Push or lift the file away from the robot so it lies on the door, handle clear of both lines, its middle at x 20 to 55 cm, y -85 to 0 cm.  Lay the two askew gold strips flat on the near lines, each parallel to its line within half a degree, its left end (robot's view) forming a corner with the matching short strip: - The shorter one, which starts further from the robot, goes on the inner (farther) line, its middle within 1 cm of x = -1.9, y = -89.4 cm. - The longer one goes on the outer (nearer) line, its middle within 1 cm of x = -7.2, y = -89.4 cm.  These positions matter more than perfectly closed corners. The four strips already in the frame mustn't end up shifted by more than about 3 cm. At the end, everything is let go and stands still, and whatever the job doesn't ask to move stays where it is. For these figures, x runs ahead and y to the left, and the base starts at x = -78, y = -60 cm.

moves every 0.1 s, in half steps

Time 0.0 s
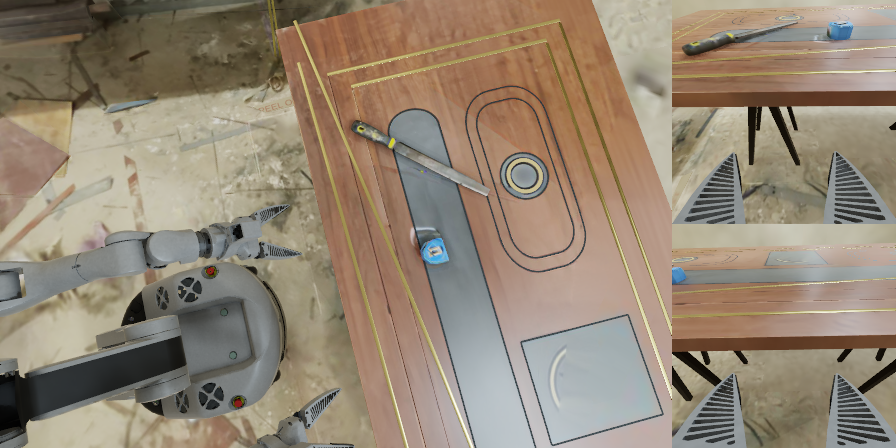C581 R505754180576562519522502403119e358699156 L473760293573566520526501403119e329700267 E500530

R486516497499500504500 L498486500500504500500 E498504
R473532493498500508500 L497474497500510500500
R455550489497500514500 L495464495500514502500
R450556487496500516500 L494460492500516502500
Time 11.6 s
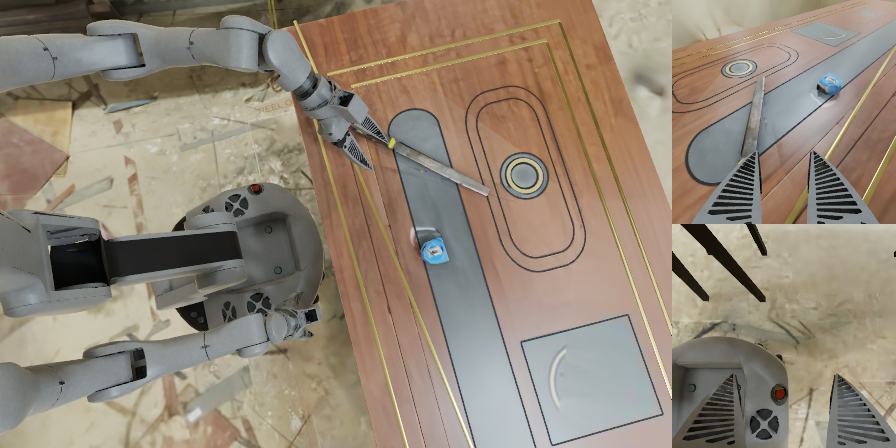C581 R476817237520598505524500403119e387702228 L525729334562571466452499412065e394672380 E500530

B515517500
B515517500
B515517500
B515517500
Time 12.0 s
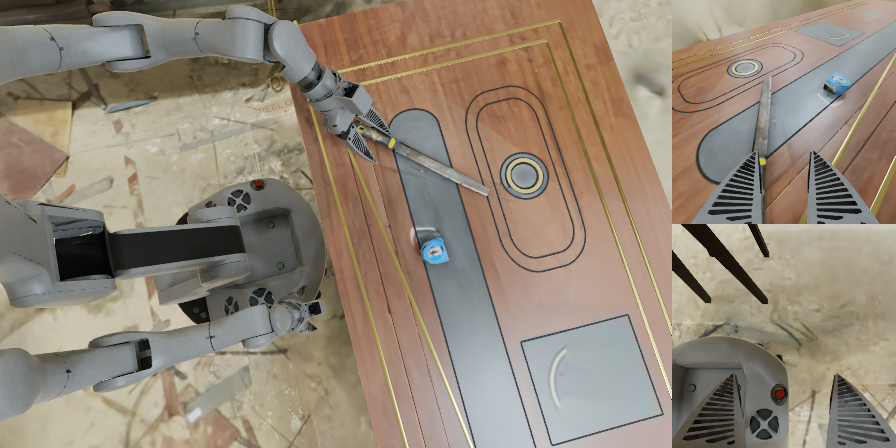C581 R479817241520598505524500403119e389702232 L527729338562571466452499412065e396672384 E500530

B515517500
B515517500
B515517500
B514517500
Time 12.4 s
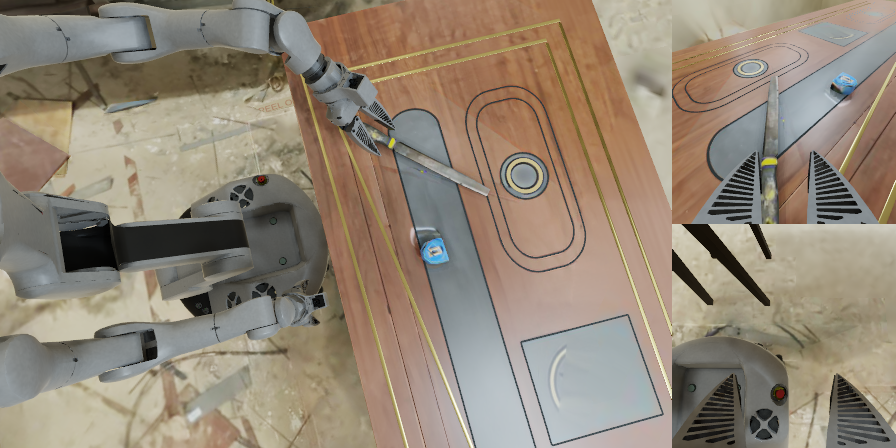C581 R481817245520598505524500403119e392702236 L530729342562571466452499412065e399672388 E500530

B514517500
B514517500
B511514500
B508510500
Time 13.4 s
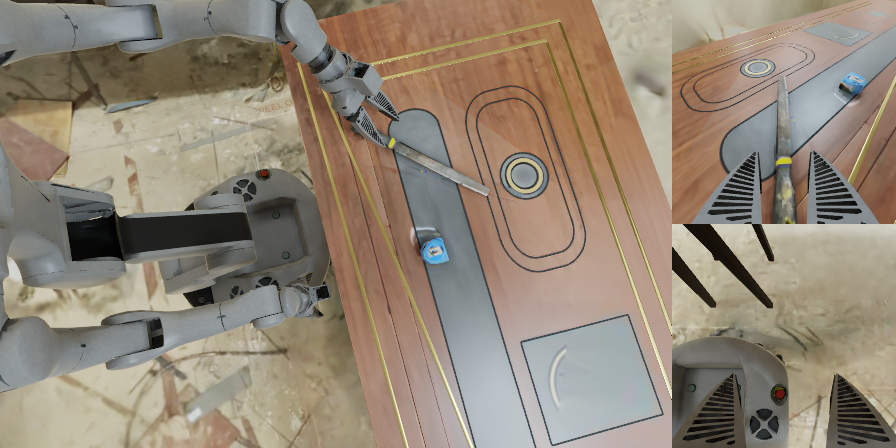C581 R484817251520598505524500403119e394702242 L533729348562571465452500413065e401672394 E500530

L490538508
L488536507
L492532506
L497532505
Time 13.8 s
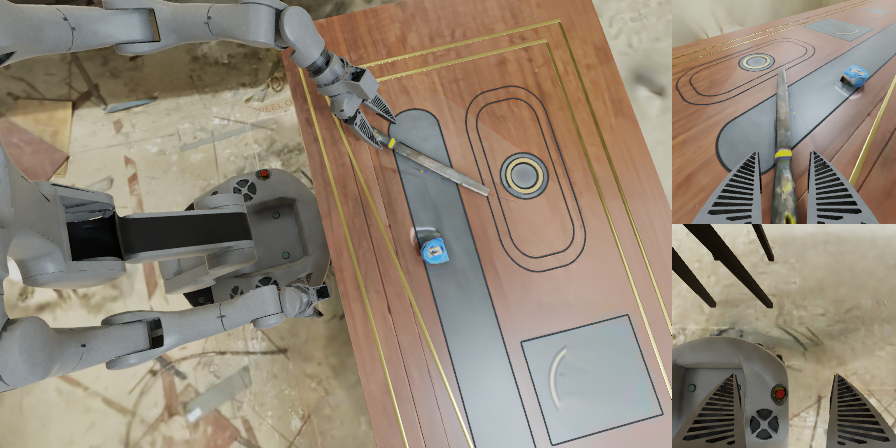C581 R484817251520598505524500403119e394702242 L531734348562570465451499413065e399674394 E500530

L497532503
L498526501
L498520501
L498518501
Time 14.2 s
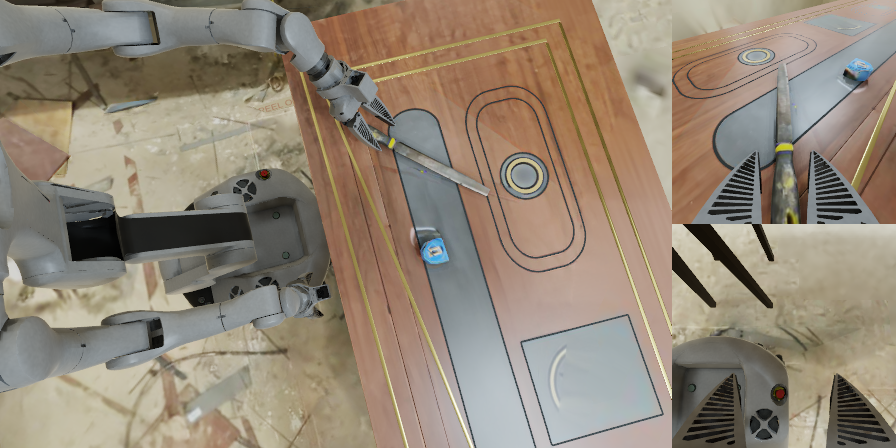C581 R484817251520598505524500403119e394702242 L531739349562571465452499413065e398675393 E500530

L498516501
L498516500
L498516500
L498514500
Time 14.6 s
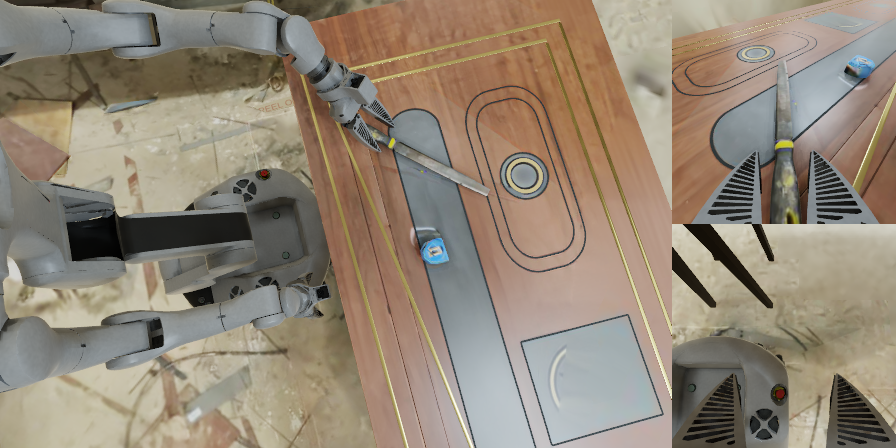C581 R484817251520598505524500403119e394702242 L531741349562571465452499413065e398675393 E500530

L498512501
L498508501
L498506501
L498504500
L498504500
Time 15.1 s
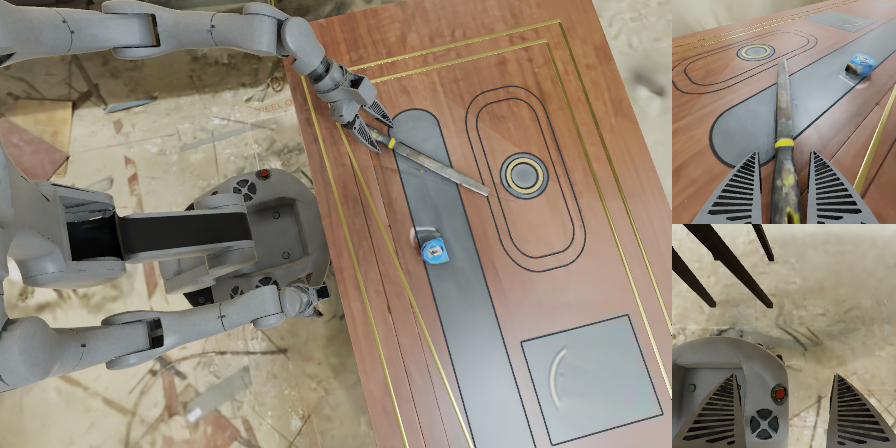C581 R484817251520598505524500403119e394702242 L531742349562571465452499413065e398676393 E500530

hold
hold
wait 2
L500500500502500499460
L500500500502500499460
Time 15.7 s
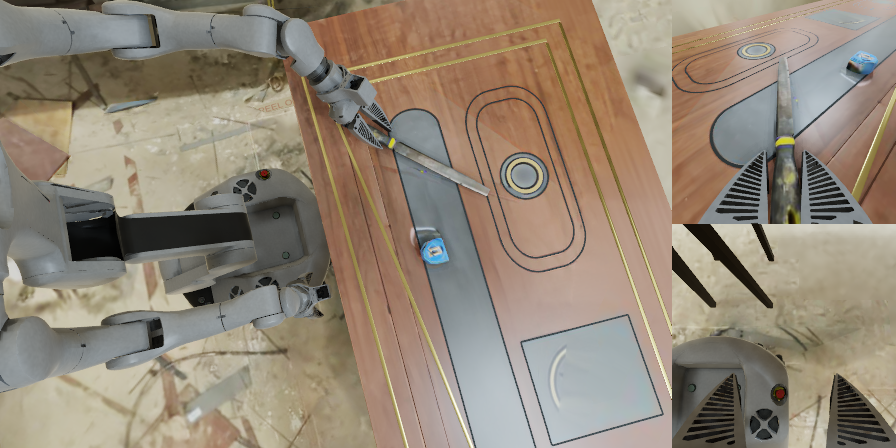C581 R484817251520598505524500403119e394702242 L531743349562571466452500412037e398676393 E500530

L499498498500500500460
L500498500500500500472
L500498500500500500472
L500498500500500500473
L510484502500496500490
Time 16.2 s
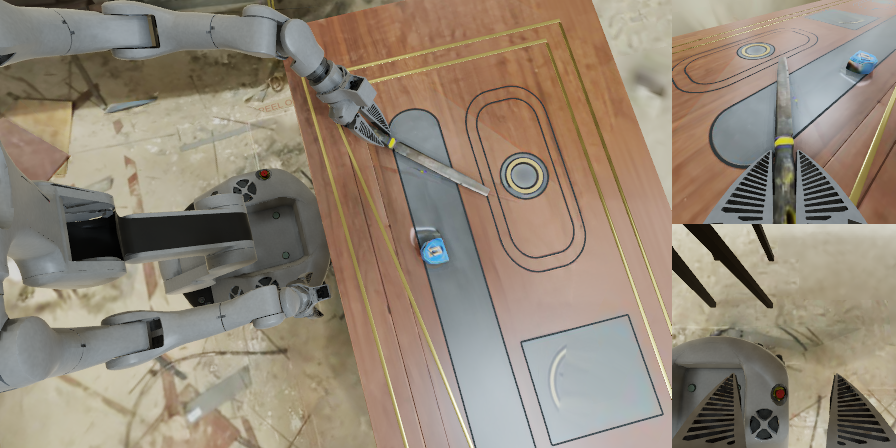C581 R484817251520598505524500403119e394702242 L531743349562571466452500412029e398676392 E500530

L519472505500492500490
L547466512499486498490
L569466513499482498490
L555476512500486498490
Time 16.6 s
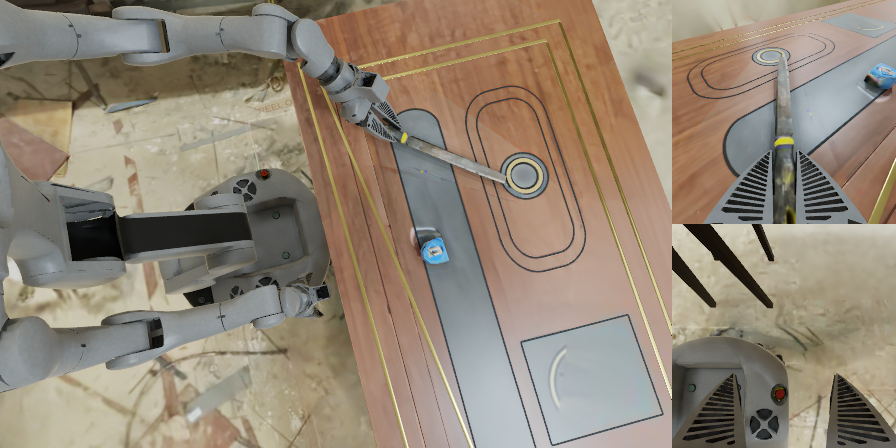C581 R484817251520598505524500403119e394702242 L539739351564571472460500408029e404675388 E500530

L557482510500486498490
L566490516500484498490
L557488512499488498490
L551488509499490496490
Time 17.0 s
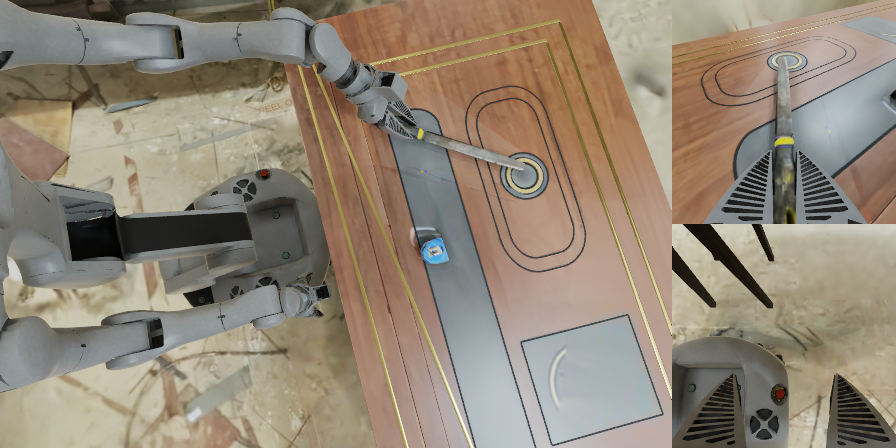C581 R484817251520598505524500403119e395702242 L549739353566572478469500405029e412673383 E500530

L550494513501488496490
L545496509499490498490
L540492506499492498490
L533490508501494496490
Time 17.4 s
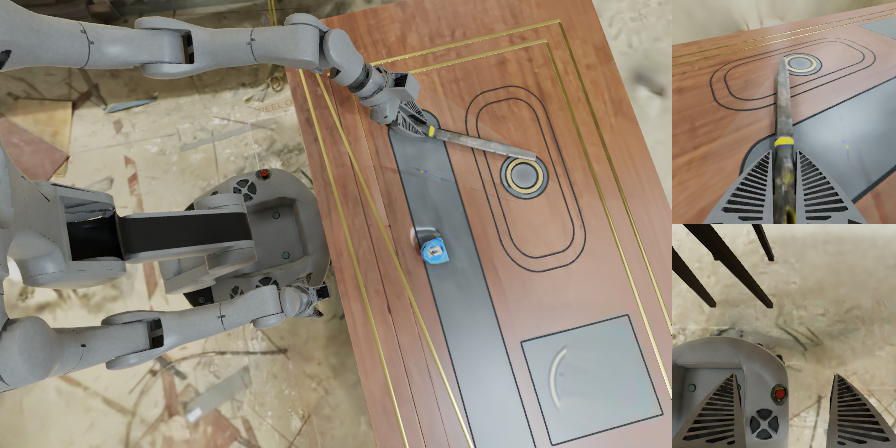C581 R484817251520598505524500403119e395702242 L556741355568572483475500403029e417671379 E500530

L522490503
L517494504499496498490
L517500506
L517498506
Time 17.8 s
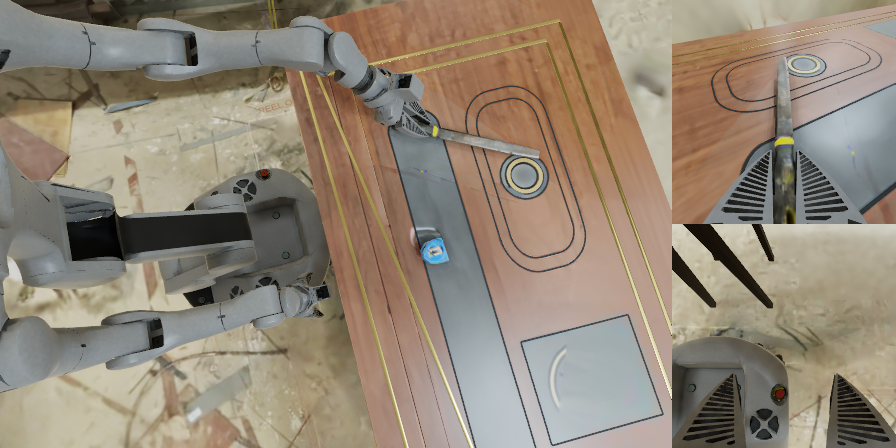C581 R484817251520598505524500403119e395702242 L558742355568572484477499403029e419670378 E500530

L515496506501496496490
L514498503
L512500501
L511502505500496498490
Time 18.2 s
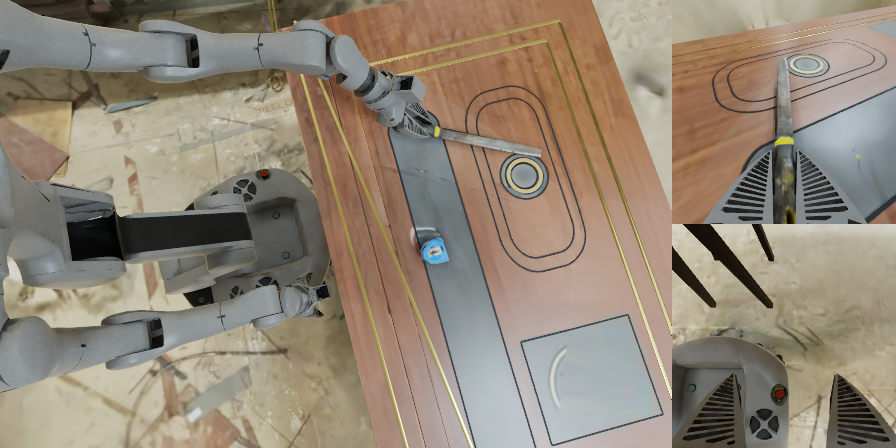C581 R484817251520598505524500403119e395702242 L559743355569571485478500402029e420670377 E500530

L511496505
L505496505
L503496505
L505496505
L504496507
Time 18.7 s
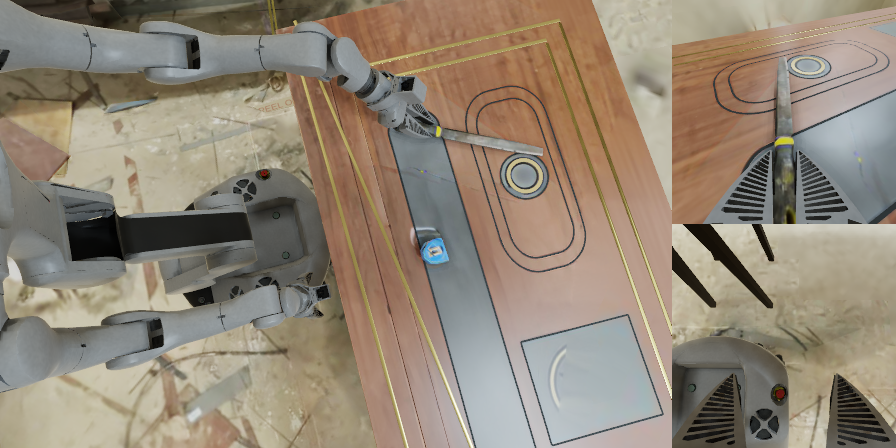C581 R484817251520598505524500403119e395702242 L560743355569571486480500402029e420670376 E500530

L502496507
L503496505
L503496503
L501496502
L501496502
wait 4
L500498498500500500528
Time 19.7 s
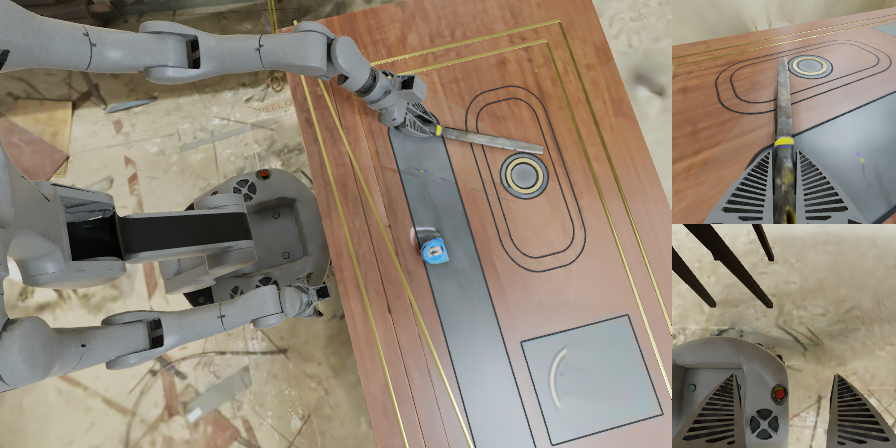C581 R484817251520598505524500403119e395702242 L560743356569571486480500402029e420670376 E500530

L500498498500500500528
L500498500500500500524
L498502500500500500505
hold
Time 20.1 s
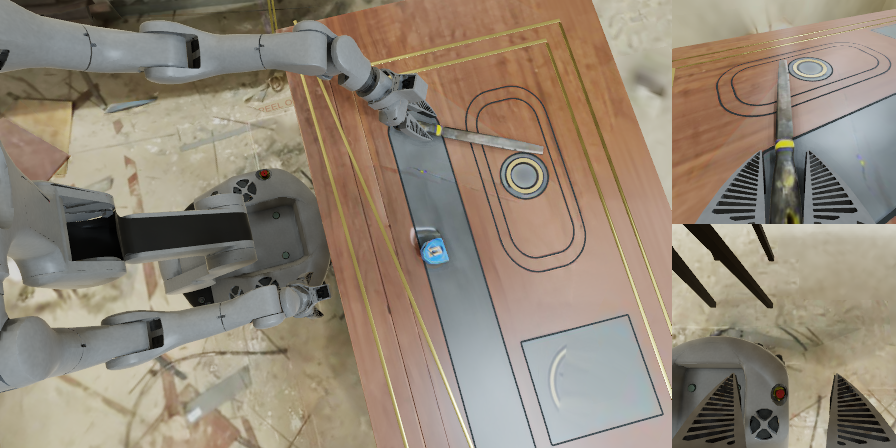C581 R484817251520598505524500403119e395702242 L561742356570570486480500402054e420670376 E500530

L496504499
L496504499
L494486500
L491468502
L470452513503504505500
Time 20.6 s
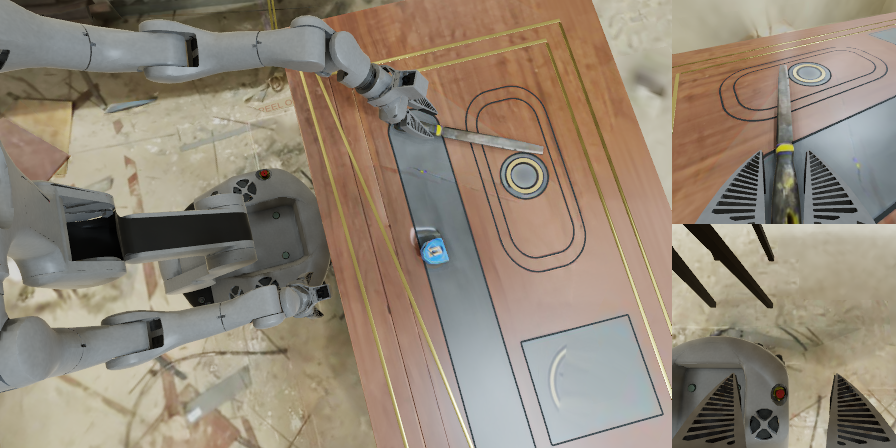C581 R484817251520598505524500403119e395702242 L561738356570570486480501402054e420670377 E500530

L450444520504510507500
L438456526508518510500
L433472531513522516500
L451478531511516513500
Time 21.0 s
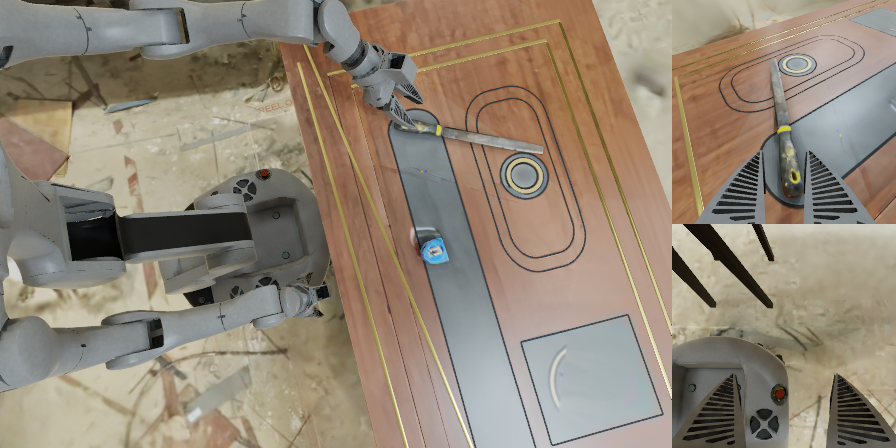C581 R484817251520598505524500403119e395702242 L548729361562576483467505406054e416664388 E500530

L452478533512516511500
L439484530513522514500
L449484531510518511500
L450486535510518511500
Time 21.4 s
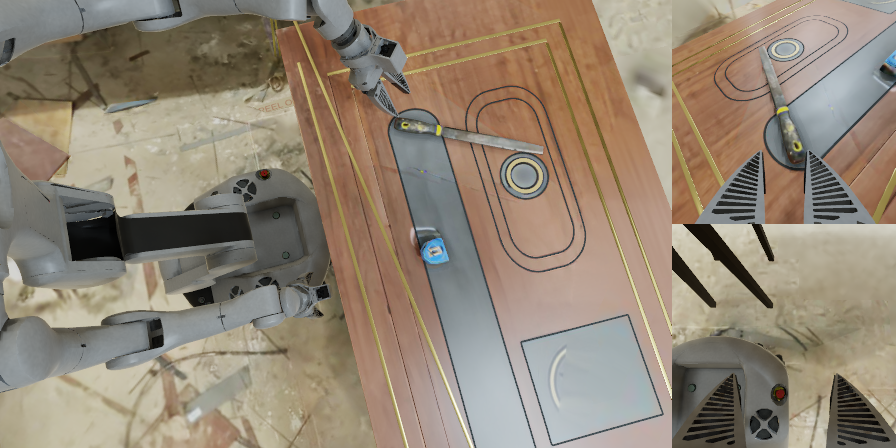C581 R484817251520598505524500403119e395702242 L538727366553583481454509412054e415655396 E500530

L438492532513522514500
L453486532512518511500
L454486534510518509500
L444490535514522512500
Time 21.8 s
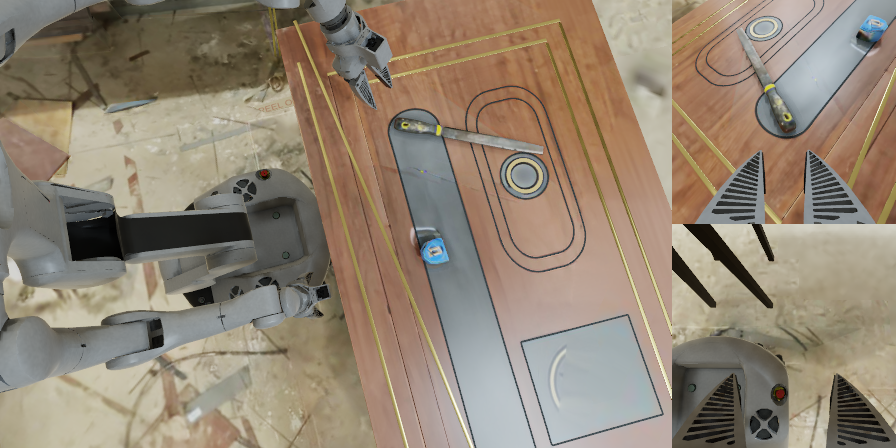C581 R484817251520598505524500403119e395702242 L526727371542589480440510421054e413645403 E500530

L452492533512518509500e487448526
L455490532510518509469
L442494533512522511469
L455494530510518509486
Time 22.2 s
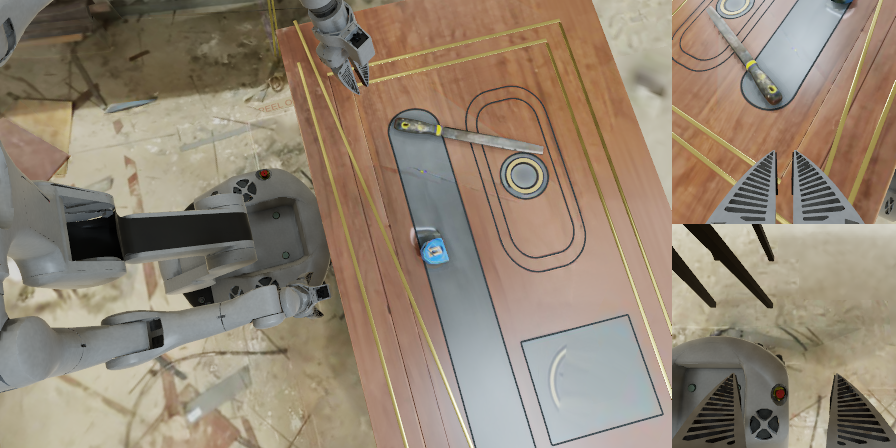C581 R484817251520598505524500403119e395702242 L516727376532593482430511430020e410637407 E500530

L453496530512518509500
L441504531513522514500
L452500525510518511500
L454500528510518509500e491456510
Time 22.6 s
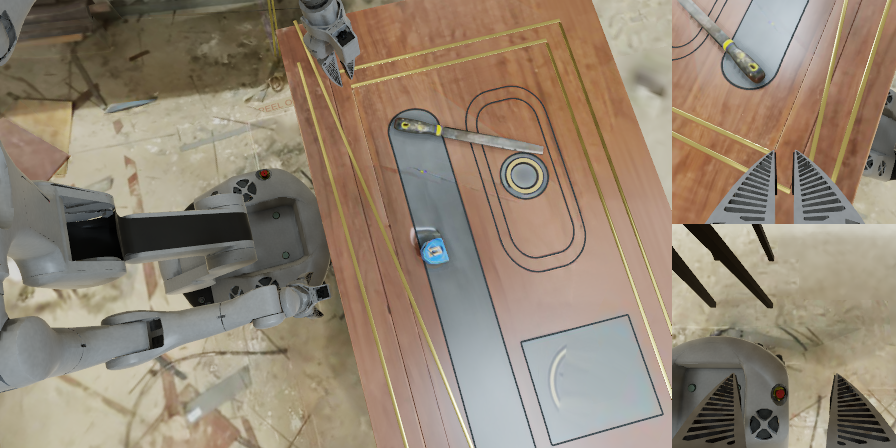C581 R484817251520598505524500403119e395702242 L504729382521597486419509442022e408631409 E500530

L441510529513524514500e489452510
L462494530510518509500
L460500527510518509500
L441516529511522513500
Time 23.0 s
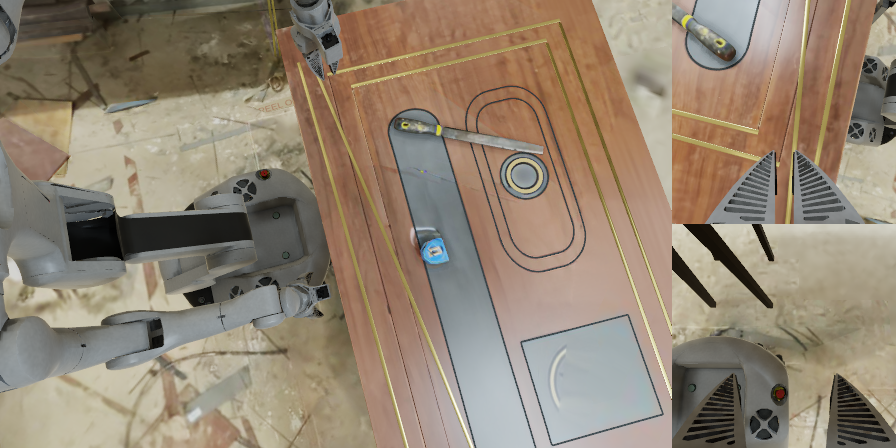C581 R484817251520598505524500403119e395702242 L495730387513599491412507454022e407625411 E500530

L450514520510518511500e493468504
L453518521510518511500e500466502
L465510524510520509500
L464514522510518509500
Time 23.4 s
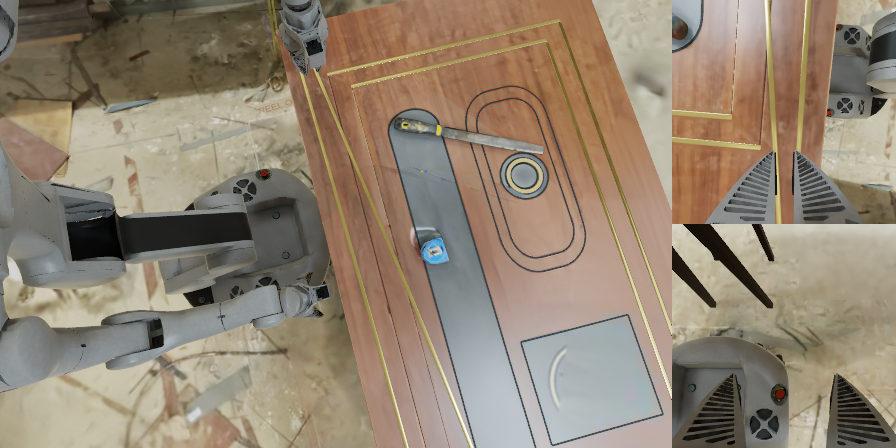C581 R484817251520598505524500403119e395702242 L484736392503600499405502468022e406620411 E500530

L475510510505510505500
L480514505e500480500
L480520507500502502500e500480500
L492508508
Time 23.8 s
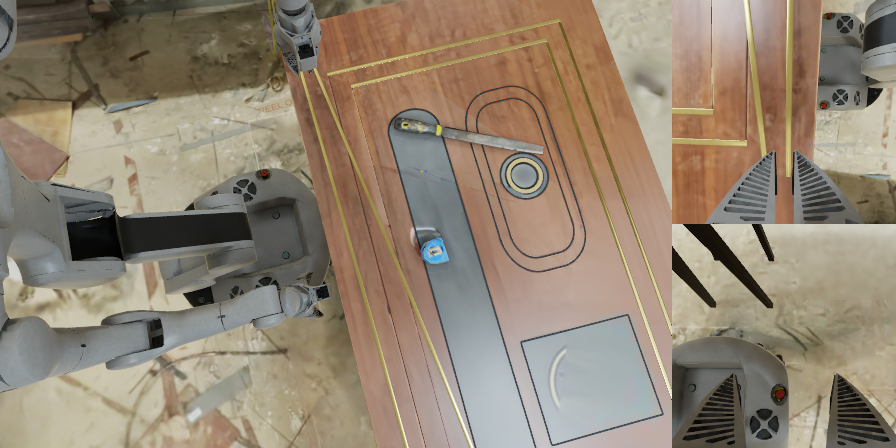C581 R484817251520598505524500403119e395702242 L480739394501600500404501472022e406618411 E500530

L490510506500502500500
L483514502
L485516500
L489516501e507488496
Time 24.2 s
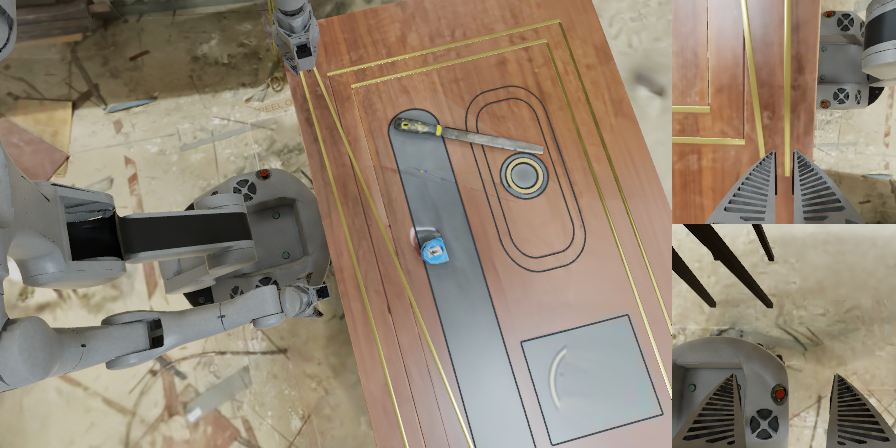C581 R484817251520598505524500403119e395702242 L478742395500600500404501472022e405618412 E500530

L490516500e510484494
L506500501
L502504500
L496510501
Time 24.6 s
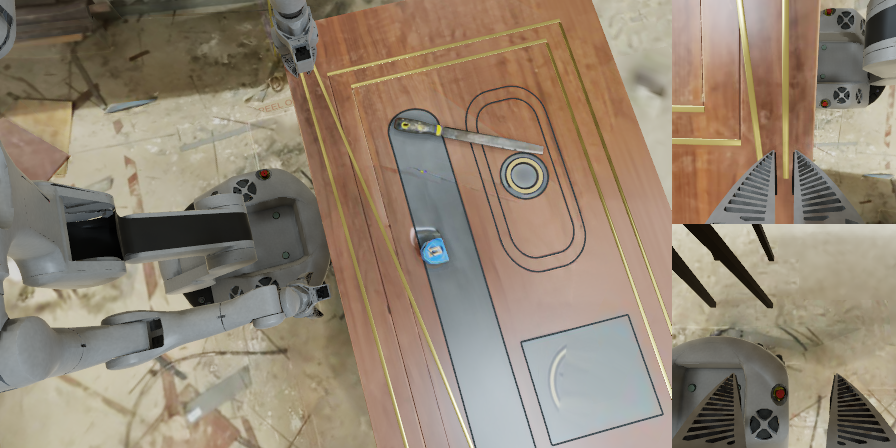C581 R484817251520598505524500403119e395702242 L479743395501600501404502473022e406617411 E500530

L494508499
L492506498
L492506498
L492506498
L492506498
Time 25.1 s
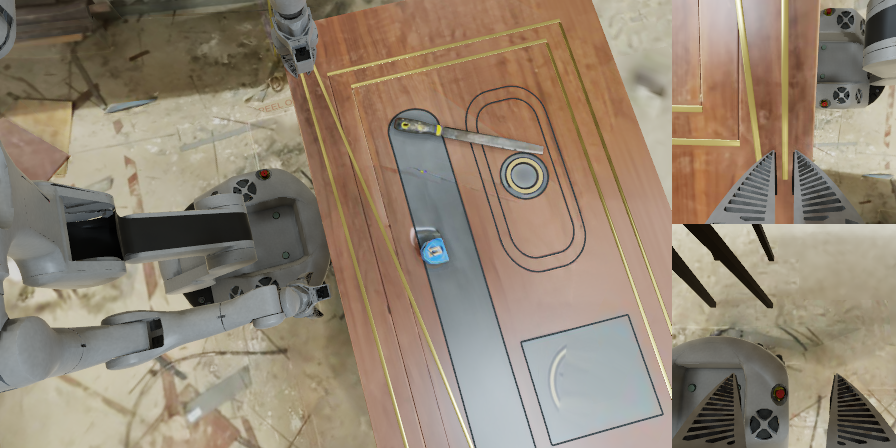C581 R484817251520598505524500403119e395702242 L478744395501600501404501473022e406617411 E500530

L494502499
hold
Le505492497
Le505492497
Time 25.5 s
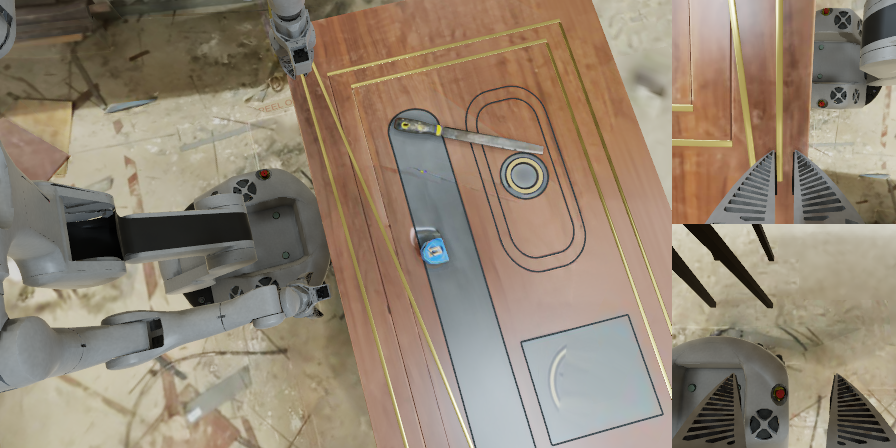C581 R484817251520598505524500403119e395702242 L477745395500600500404500472022e406617411 E500530

L510492500
L504496501
hold
hold
hold
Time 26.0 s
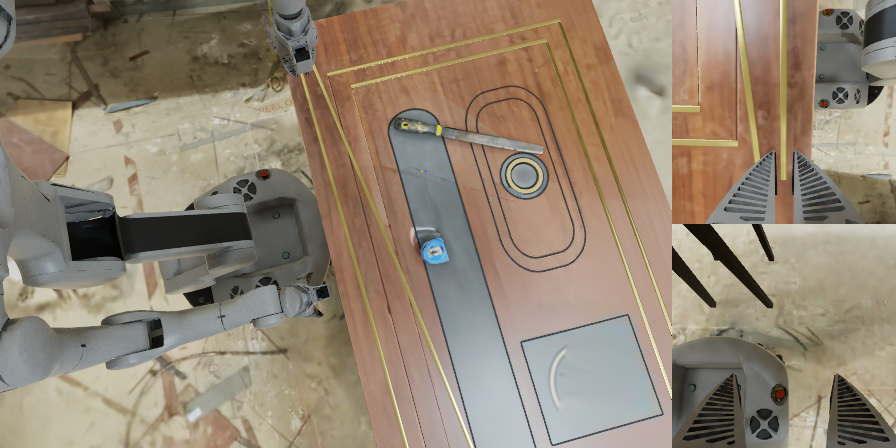C581 R484817251520598505524500403119e395702242 L478744395501600500404501473022e406616411 E500530

hold
hold
hold
L500504502500500502500
L500506506499500504500
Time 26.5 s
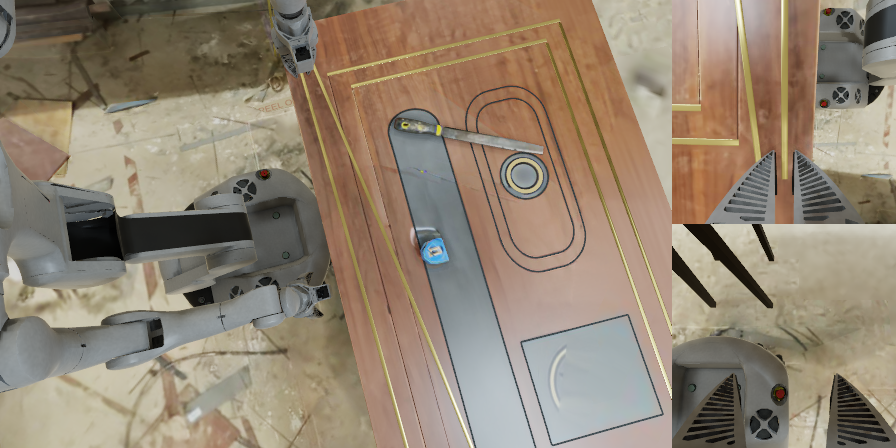C581 R484817251520598505524500403119e395702242 L478744396500600500404500472022e407616411 E500530

L498506508499500506500
L494508507499498506500
L495508505
L494508500e513488491
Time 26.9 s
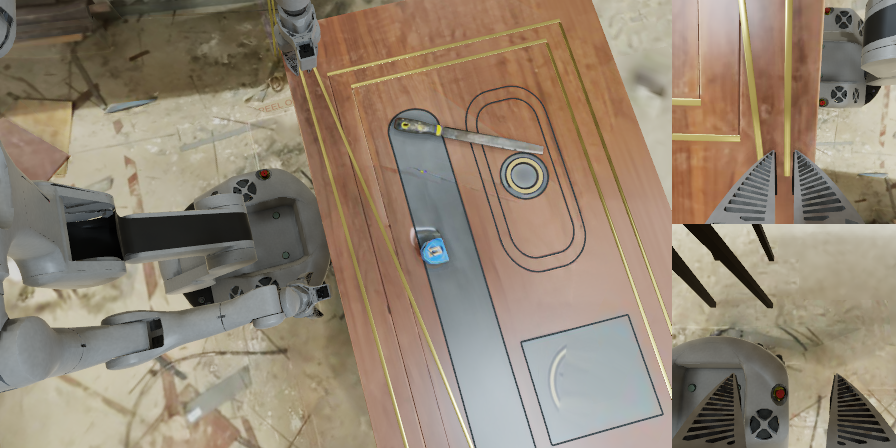C581 R484817251520598505524500403119e394702242 L478745397498600500404497472022e408616410 E500530

L494508499e513486491
L500500500 B500500500
L500500500
L498492500
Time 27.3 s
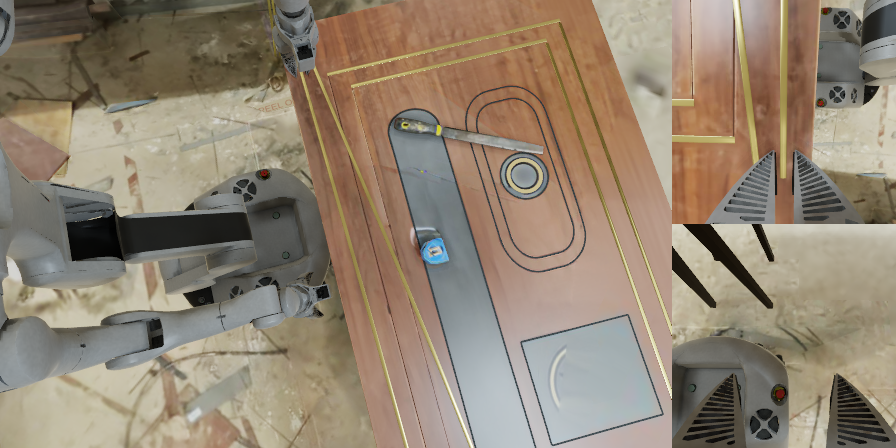C581 R484817251520598505524500403119e394702242 L477746397498600499404497472022e409615409 E500530

L496492501
L498496501
L496500501
L496500501
L494502500499498504500
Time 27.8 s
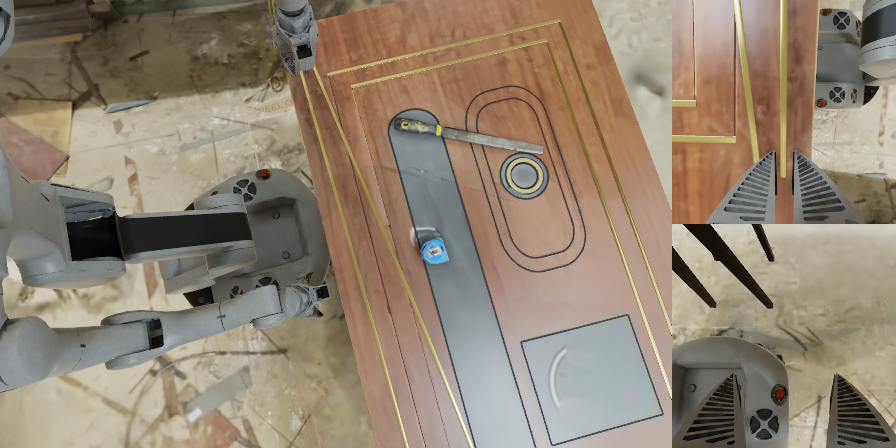C581 R484817251520598505524500403119e394702242 L477745397497600499404497472022e409614409 E500530

L493502502
L488502499
L477502492500498502500
L473502493e491490504
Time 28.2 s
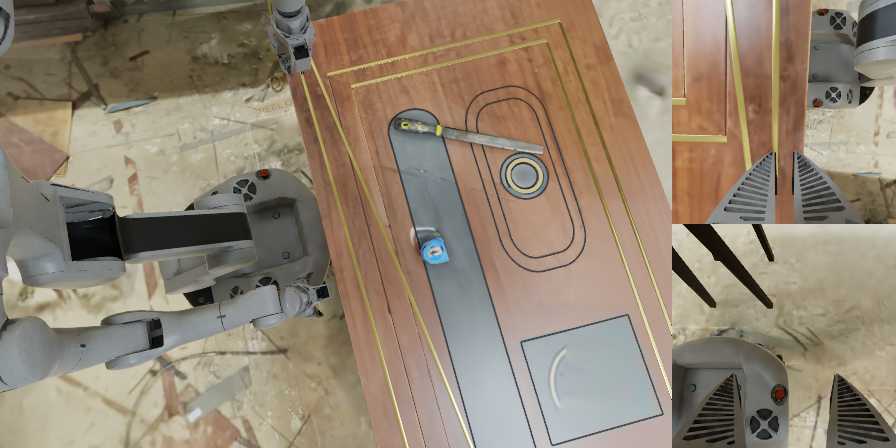C581 R484817251520598505524500403119e394702242 L474745396496600499404496471022e408614410 E500530

L475500494500496500500e491486504
L475498494
L475498494
L479498495500496500500
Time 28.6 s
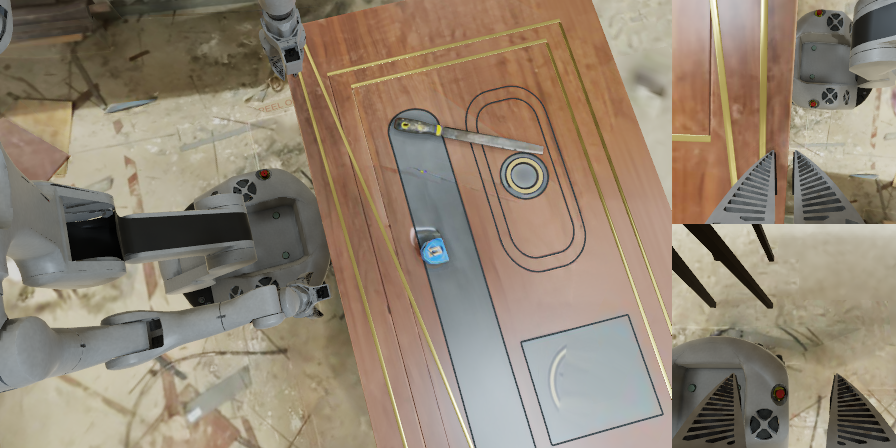C581 R484817251520598505524500403119e394702242 L469745395496600499405496469022e405612411 E500530

L476498496
L474500496
L477500494500496500500
L480500497
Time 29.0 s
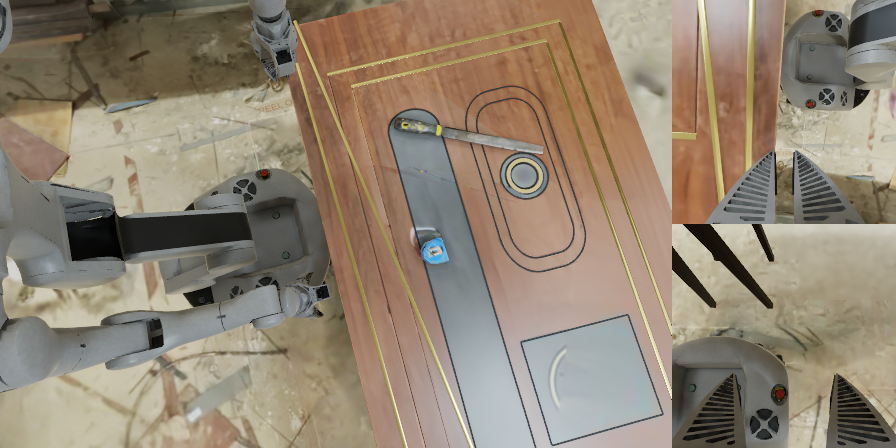C581 R484817251520598505524500403119e394702242 L464745393496600499405496468022e401612413 E500530

L480500497
L484500496
L492500500
L494500500
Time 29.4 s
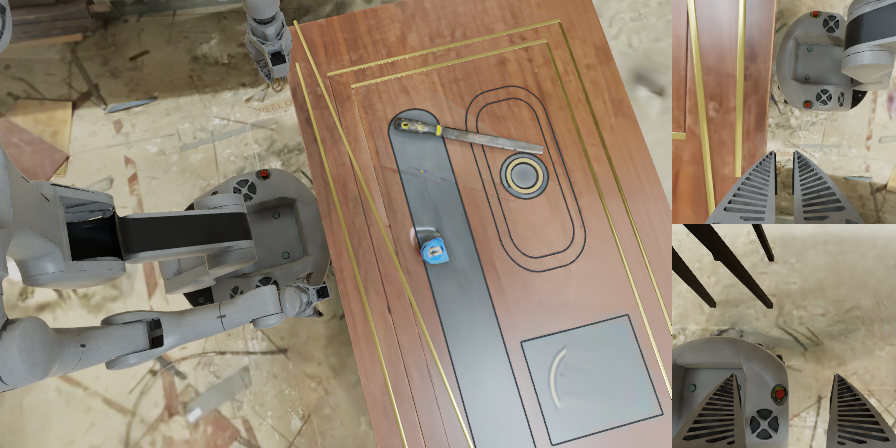C581 R484817251520598505524500403119e394702242 L462745392496600498406496467022e399612414 E500530

L494500500500498500500
L492500500
L490500500
L490500500
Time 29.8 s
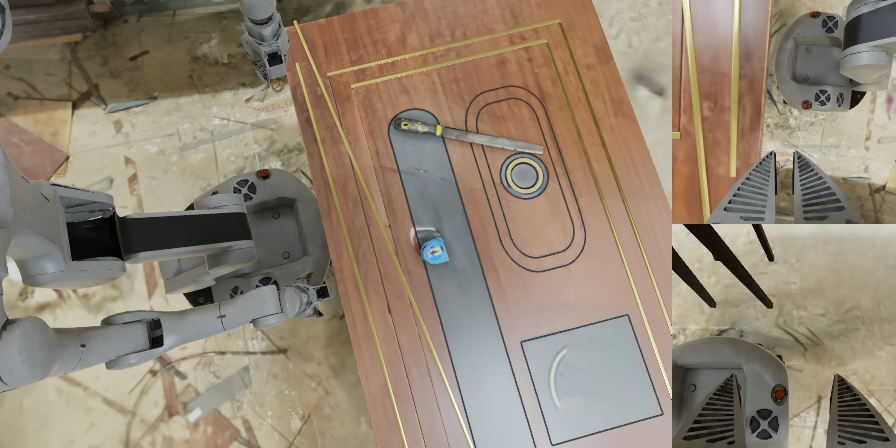C581 R484817251520598505524500403119e394702242 L460745392496600498406495467022e398612414 E500530

L496500501
Le505492497
hold
L508494502
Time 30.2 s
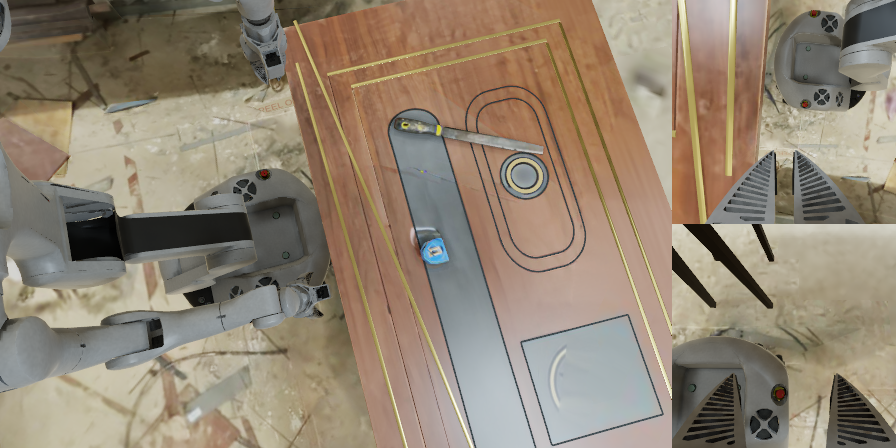C581 R484817251520598505524500403119e394702242 L459745392496600498406495466022e398611414 E500530

L506498501
hold
hold
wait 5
L523484506502502499500
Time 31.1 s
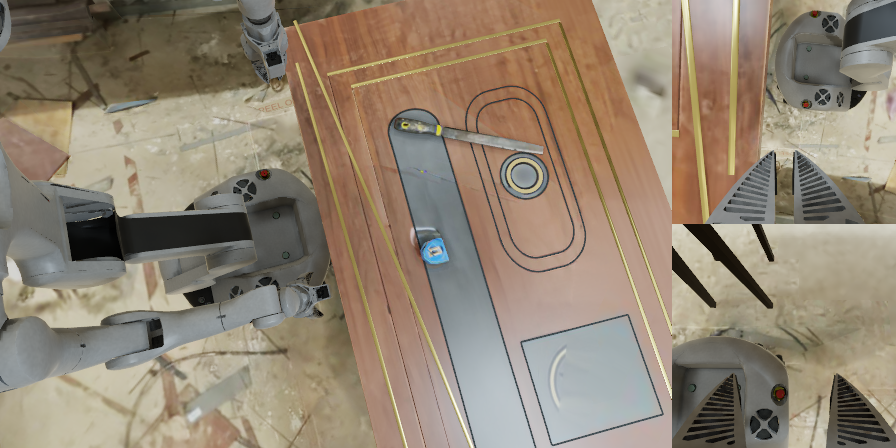C581 R484817251520598505524500403119e394702242 L460745392496600499406496466022e399611414 E500530

L548468514503504497500
L558476515501506496500
L550490513
L537500509
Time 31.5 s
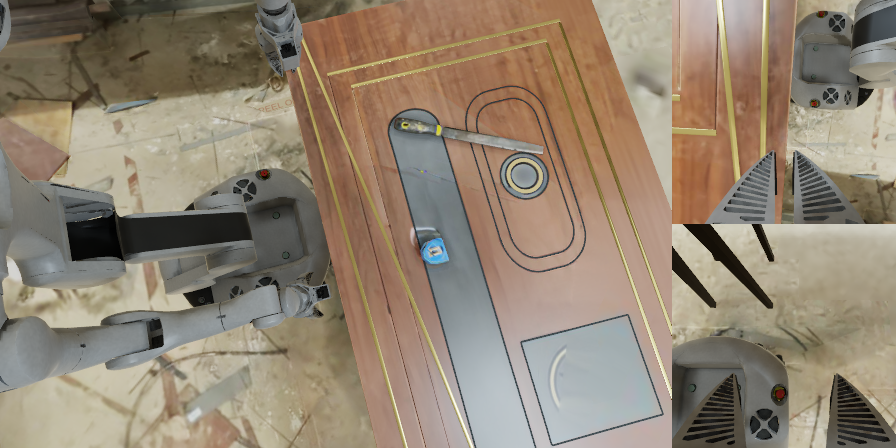C581 R484817251520598505524500403119e394702242 L470741395498600500405498469022e403609412 E500530

L527504507500502498500
L522504503
L512502501
L510502500500502500500
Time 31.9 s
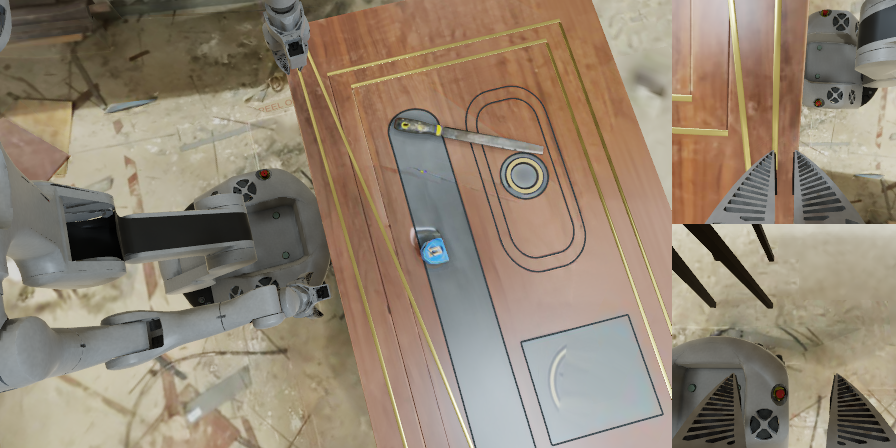C581 R484817251520598505524500403119e394702242 L473742397499600500405499470022e406609410 E500530

L510506500
L510506500
L508506500500502500500
L510504500
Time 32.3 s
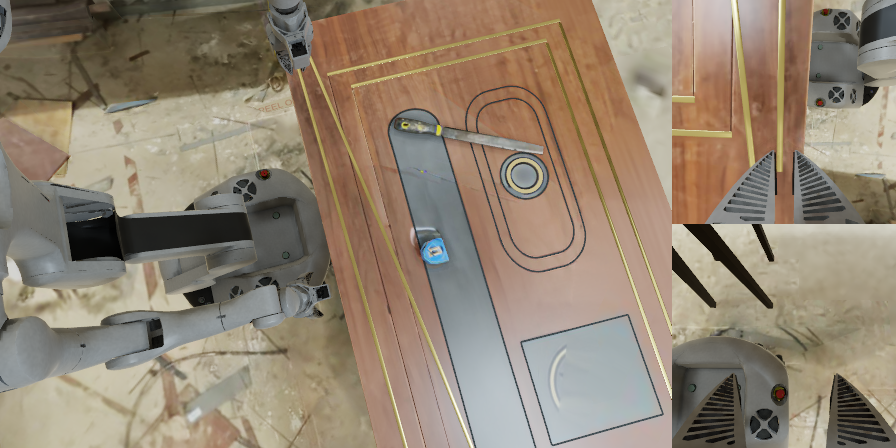C581 R484817251520598505524500403119e394702242 L475743397499600500404499470022e407610410 E500530

L510504500
L508504500
L504504499
hold
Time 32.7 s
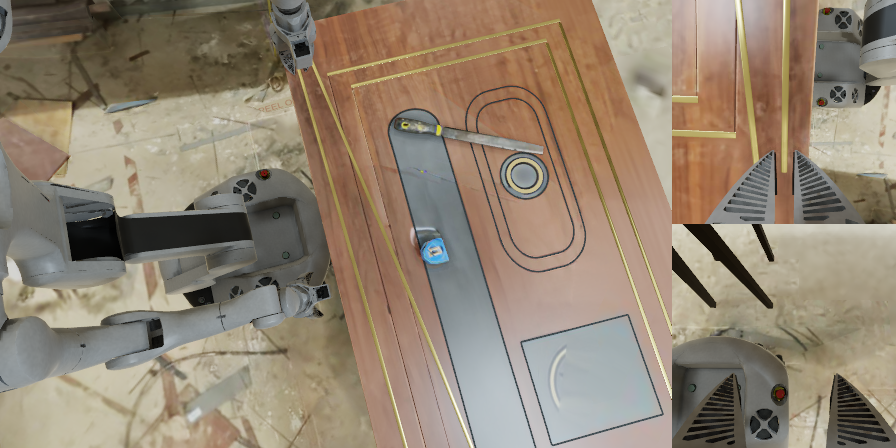C581 R484817251520598505524500403119e394702242 L476743398499600500404499471022e408610409 E500530

hold
hold
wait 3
L500504498
L501508496499502504500
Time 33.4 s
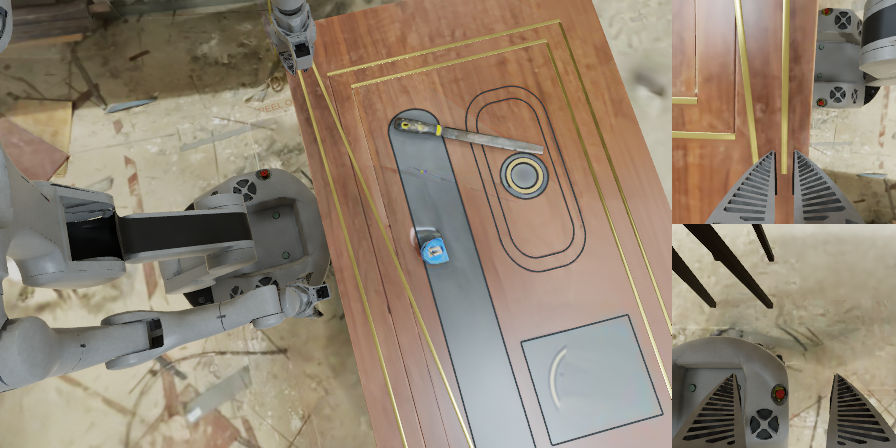C581 R484817251520598505524500403119e394702242 L477744397498600500404498471022e409611409 E500530

L501510496
L501508496
L499506498
L500506498
